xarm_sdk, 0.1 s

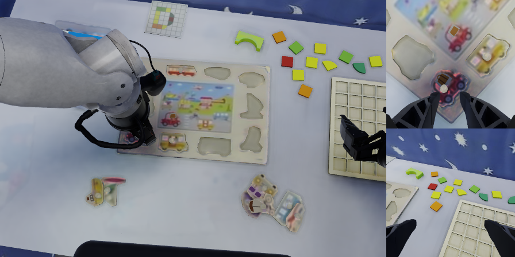R 353 -297 132, 77 24 -59, 27 -96 -3, 82. L 335 128 57, 2 -7 -100, -75 -65 3, 24. Camera 81 -4 794, 33 2 -94, 7 -100 0
right.set_servo_cartesian([353.1, -296.5, 131.7, -177.0, -53.7, 13.3])
right.set_gripper_position(850)
left.set_servo_cartesian([334.6, 127.8, 57.2, 178.2, -3.7, -48.9])
left.set_gripper_position(248)

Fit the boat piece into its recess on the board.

left.set_servo_cartesian([307.2, 140.2, 56.0, 177.5, -3.6, -39.9])
left.set_gripper_position(252)
